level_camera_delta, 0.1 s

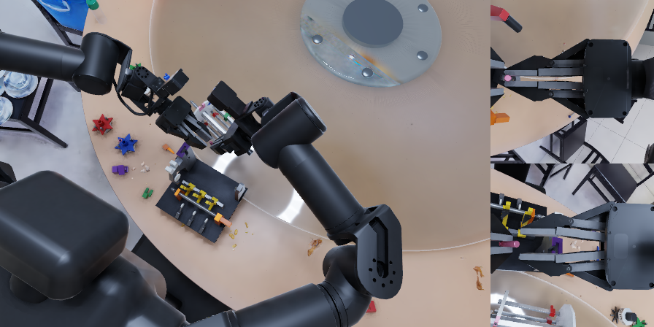R -71 731 279, -62 78 1, 38 30 87, 6. L -110 729 296, 71 51 -49, -39 -30 -87, 21. Camera 1010, 0 95 30, 100 0 0

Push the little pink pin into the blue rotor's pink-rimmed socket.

R500500500500500500494 L504503498500500500499
